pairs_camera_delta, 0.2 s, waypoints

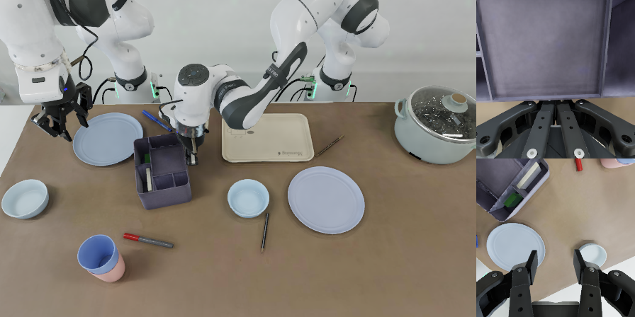R -379 -67 769, -8 59 81, -51 67 -54, 48. L -147 9 1011, -14 58 81, -20 -81 55, 0. Camera 886, 2 -58 -81

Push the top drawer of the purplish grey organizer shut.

R: position x=+0 y=+0 z=+0 rotation rx=+0.0 ry=+0.0 rz=+0.1 grip=+1 | L: position x=-1 y=+13 z=+3 rotation rx=-0.9 ry=+0.8 rz=-2.5
